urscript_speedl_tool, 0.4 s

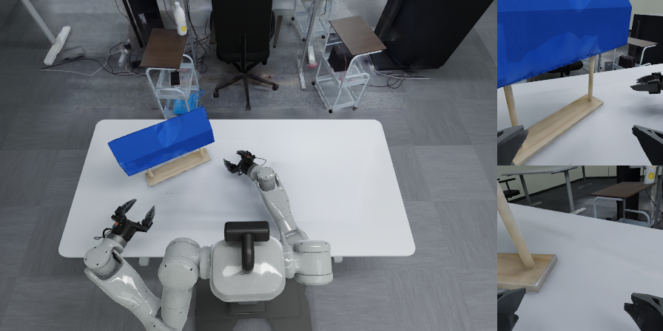R -81 1261 712, -66 32 68, 74 16 65, 79. L -415 1082 391, 33 27 90, 94 -1 -34, 79. Camera 1336, 0 88 47, 100 0 0

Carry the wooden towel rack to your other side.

speedl(in_tool([0.027, -0.170, 0.113, 0.10, -0.06, -0.41]), a=5) # right
rq_move(0) # right
speedl(in_tool([0.000, 0.000, 0.000, 0.00, 0.00, 0.00]), a=5) # left
rq_move(0) # left
